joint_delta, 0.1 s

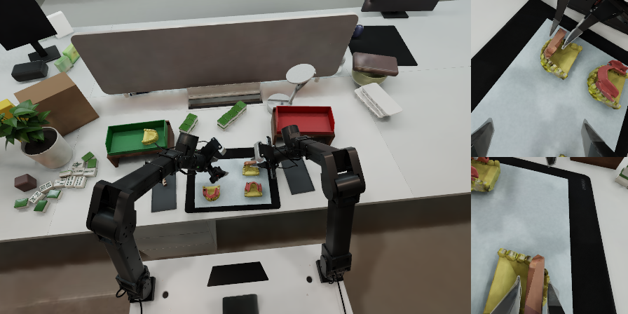R joints 8 119 77 -25 -54 -77, 412 -107 48, 11 83 -54, 98 -1 18, 24. L joints -25 107 75 -23 30 26, 380 31 89, 21 -66 -72, -88 -45 16, 75. Camera -86 -1 887, 53 -3 -84, -9 -100 -2

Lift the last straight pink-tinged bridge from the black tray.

R500498500497499500516 L516450465499441416489
